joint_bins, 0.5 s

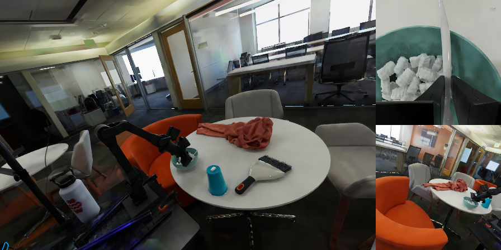R joints 1 85 33 -2 4 20, 338 -4 67, 60 -6 -80, -30 -94 -15, 4. Camera -70 -669 589, 53 76 -38, 73 -63 -25

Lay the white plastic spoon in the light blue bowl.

128 131 126 133 130 129 66
